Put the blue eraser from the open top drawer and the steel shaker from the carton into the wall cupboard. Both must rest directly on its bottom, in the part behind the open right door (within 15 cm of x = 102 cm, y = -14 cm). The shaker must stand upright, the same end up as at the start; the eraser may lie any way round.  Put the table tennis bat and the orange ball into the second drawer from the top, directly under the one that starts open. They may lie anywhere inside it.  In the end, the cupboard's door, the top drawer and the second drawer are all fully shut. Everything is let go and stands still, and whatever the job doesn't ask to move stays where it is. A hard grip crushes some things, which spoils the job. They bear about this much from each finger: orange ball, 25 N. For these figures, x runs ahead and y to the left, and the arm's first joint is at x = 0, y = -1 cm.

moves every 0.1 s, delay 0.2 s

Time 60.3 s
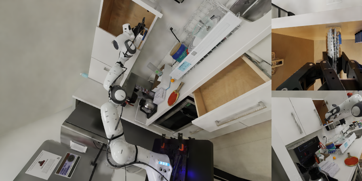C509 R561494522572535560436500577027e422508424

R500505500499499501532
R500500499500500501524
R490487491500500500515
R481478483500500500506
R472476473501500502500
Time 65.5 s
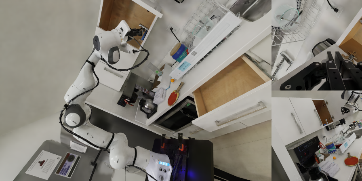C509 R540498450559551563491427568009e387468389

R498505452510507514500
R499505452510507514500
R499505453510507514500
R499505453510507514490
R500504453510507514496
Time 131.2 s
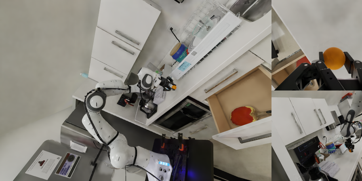C509 R478613474502600509587494550040e406480403

R504493444496507501500
R503493445496507502500
R503493446496507502500
R503494446496508502500
R503494446496508502500
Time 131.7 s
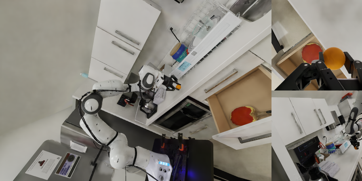C509 R484612456502600506591496540040e405478398

R503495446496508502500
R503495447496507502500
R503499448496507503500
R503503449496508503500
R502510451496508503500
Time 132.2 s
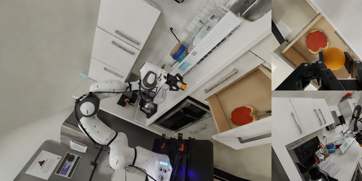C509 R490612438501600502595499530040e404477394

R503515453495509502500
R503524458495509502500
R503532461495509502500
R504539466495509502500
R507543470496509501500
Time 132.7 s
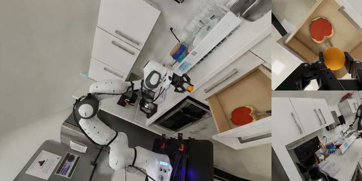C509 R493616422498600498598503520040e407478392

R509545474496509500500
R510547476496509500500
R510547477495509500500
R511547477495508500500
R511546478496508500500
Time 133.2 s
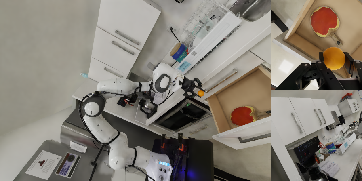C509 R494632412495600495599506509040e416485391

R511546478496508500500
R511546479496508500500
R511546479495508500500
R511546479495508500500
R511547479495509499500
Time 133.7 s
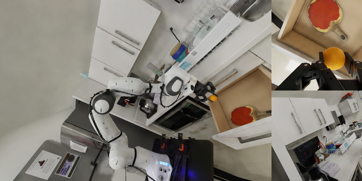C509 R497647404492599492600508499040e426496392

R511547479495508499500
R510547479496508499500
R510547480496507500500
R510548481496507500500
R510548482496507499500
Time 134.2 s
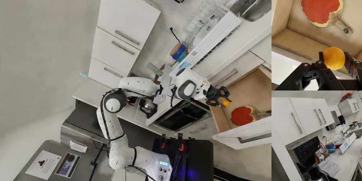C509 R500663396490599489599509490040e433508392

R509549482497507499500
R508550483497507499500
R508550484497507499500
R507551486498506499500
R507551487498505499500
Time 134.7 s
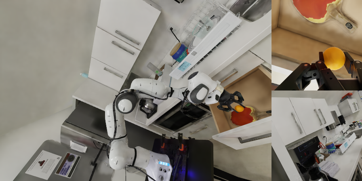C509 R501680389488598486598509482040e439523392

R506552488499505499500
R505552489500504499500
R504552491500503498500
R503553492500503498500
R502550494500503498500
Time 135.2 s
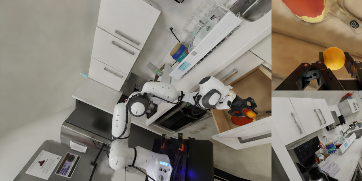C509 R502697385487598484597510479040e442539392

R502545495
R503539496
R505526497
R505521497
R505518497
